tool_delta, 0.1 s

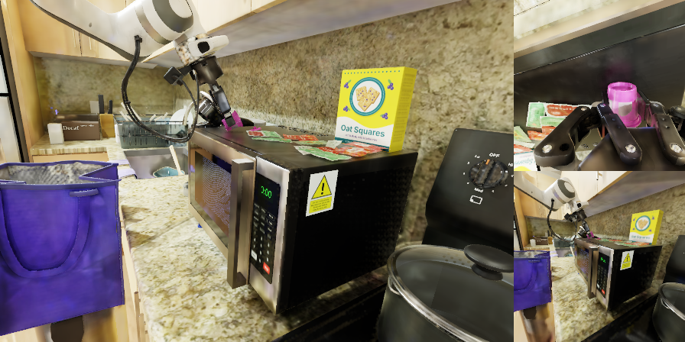R -71 74 734, 44 89 9, -20 0 98, 40. Camera 391, 2 28 96, 100 -7 0

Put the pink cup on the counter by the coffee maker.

R492503464499501498460
